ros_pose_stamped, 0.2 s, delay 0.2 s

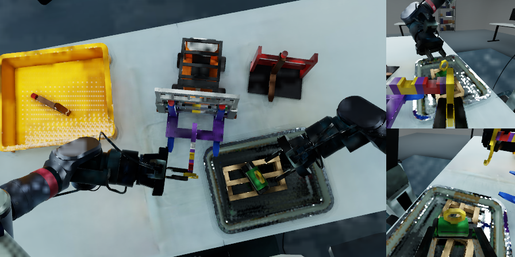R 204 -207 118, -31 85 -43, 94 35 0, 47. L 230 38 162, -30 -94 -18, -95 30 0, 8. Camera 172 24 992, 20 -4 -98, -19 -98 0
right_pose: {position: {x: 0.2038, y: -0.2070, z: 0.1177}, orientation: {x: -0.482, y: -0.693, z: -0.307, w: 0.440}}
right_gripper: {position: 0.0466}
left_pose: {position: {x: 0.2299, y: 0.0384, z: 0.1620}, orientation: {x: 0.454, y: -0.619, z: 0.377, w: 0.518}}
left_gripper: {position: 0.0077}

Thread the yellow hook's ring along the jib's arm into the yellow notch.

right_pose: {position: {x: 0.2038, y: -0.2070, z: 0.1178}, orientation: {x: -0.482, y: -0.693, z: -0.306, w: 0.440}}
right_gripper: {position: 0.0478}
left_pose: {position: {x: 0.2342, y: 0.0364, z: 0.1625}, orientation: {x: 0.452, y: -0.621, z: 0.378, w: 0.517}}
left_gripper: {position: 0.0000}
